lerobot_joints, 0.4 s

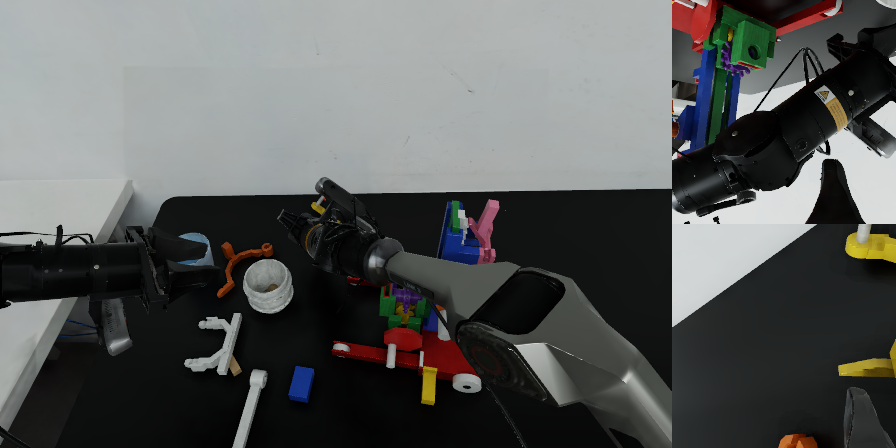R joints 42 151 -120 -46 22 106, 528 96 63, 69 27 -67, -24 -78 -57, 29. L joints 20 97 -50 -73 66 -60, 349 214 217, 42 -77 -48, 85 51 -9, 44. Camera 20 25 635, 68 3 -73, -1 -100 -4
{"right_j1.pos": 42.0, "right_j2.pos": 151.1, "right_j3.pos": -120.1, "right_j4.pos": -45.7, "right_j5.pos": 22.3, "right_j6.pos": 106.3, "right_grip.pos": 28, "left_j1.pos": 20.4, "left_j2.pos": 97.4, "left_j3.pos": -49.7, "left_j4.pos": -72.9, "left_j5.pos": 66.0, "left_j6.pos": -60.2, "left_grip.pos": 44}

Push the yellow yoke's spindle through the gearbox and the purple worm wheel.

{"right_j1.pos": 41.4, "right_j2.pos": 153.3, "right_j3.pos": -124.3, "right_j4.pos": -43.2, "right_j5.pos": 24.2, "right_j6.pos": 103.8, "right_grip.pos": 28, "left_j1.pos": 20.4, "left_j2.pos": 97.4, "left_j3.pos": -49.7, "left_j4.pos": -72.9, "left_j5.pos": 66.0, "left_j6.pos": -60.2, "left_grip.pos": 44}
